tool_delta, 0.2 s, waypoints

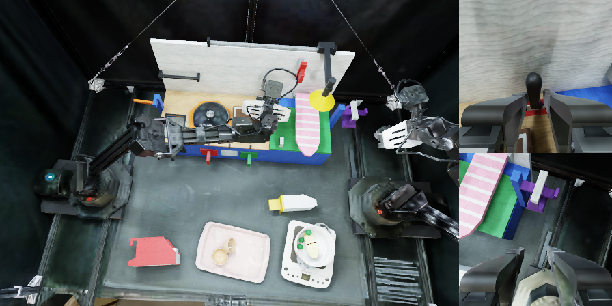R 432 715 353, -14 86 49, 97 1 26, 25. L 133 847 548, 12 48 87, 98 7 -17, 15. Camera 990, 1 93 38, 100 -1 0

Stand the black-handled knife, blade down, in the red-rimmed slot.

R500500500500500500501 L506492497498501489485
